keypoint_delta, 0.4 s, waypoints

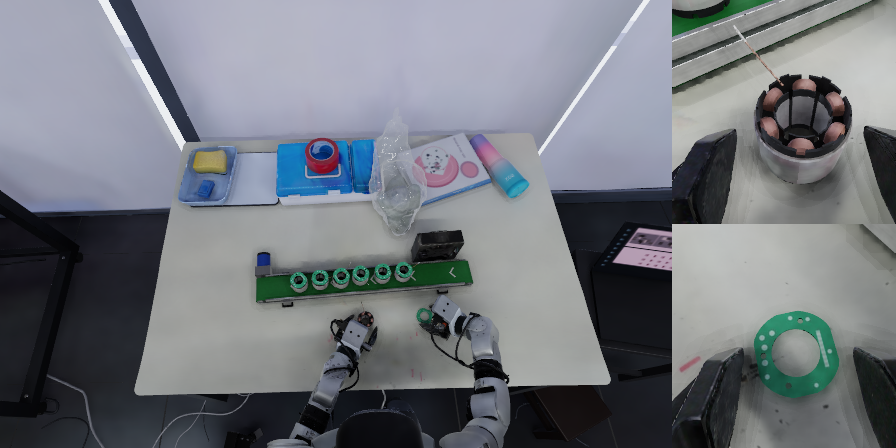R 231 1073 276, -60 70 39, 56 1 83, 53. L 55 1058 253, 44 44 78, 87 0 -49, 61. Camera 1084, -1 89 46, 100 2 0

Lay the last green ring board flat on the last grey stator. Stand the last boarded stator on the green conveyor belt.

R499500500498501496503501504 L504510509505500498498501502
